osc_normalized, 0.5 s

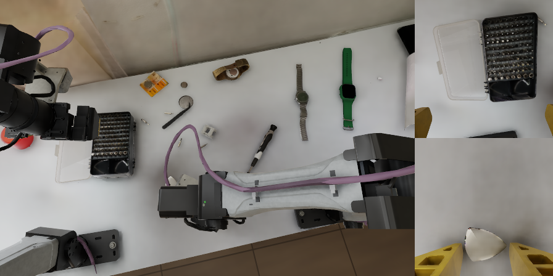R 45 -21 12, 0 -1 -100, 80 -59 0, 38. L 233 249 182, 16 -2 -99, -18 -98 -1, 94. Camera 7 2 689, 30 -5 -95, -16 -99 0

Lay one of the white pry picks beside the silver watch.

[0.001, -0.003, 0.000, -0.001, 0.007, -0.001, 0.32, 0.000, 0.000, 0.000, 0.000, 0.000, 0.000, -1.00]
